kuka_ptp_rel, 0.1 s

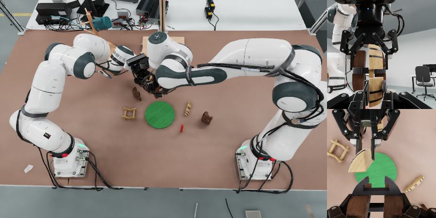R joints 60 8 4 -109 -1 117 34, 259 5 267, 0 0 -100, 51 -86 0, 83. L joints -30 52 2 -90 -74 57 141, 313 63 235, -83 -48 28, -50 87 1, 24. Camera -281 -27 1123, 44 2 -90, 2 -100 -1

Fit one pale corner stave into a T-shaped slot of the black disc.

R: GRIP(43.8)
L: PTP_REL {A1 -0.16, A2 -0.03, A3 0.22, A4 0.06, A5 -0.08, A6 -0.06, A7 0.12}
L: GRIP(0.0)
